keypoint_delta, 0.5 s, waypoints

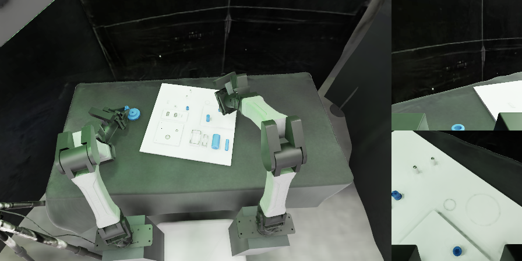R 105 826 600, -37 72 59, 85 0 52, 27. L -322 819 593, 36 -4 93, 93 5 -36, 19. Camera 889, -2 86 51, 100 2 0

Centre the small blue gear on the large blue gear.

R491513513494498498501498504 L512523519493512503505516498
